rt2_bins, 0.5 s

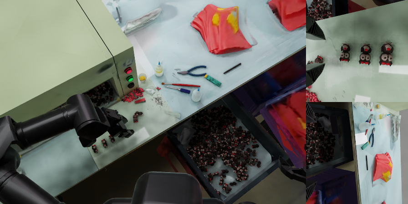R 261 -436 201, 76 31 -58, 39 -92 2, 94. L 389 141 50, 20 -32 -92, 85 52 0, 44. Camera 51 16 1142, 38 2 -92, 1 -100 -2

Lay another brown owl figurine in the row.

0 128 128 128 128 128 128 0 169 78 137 91 99 193 136
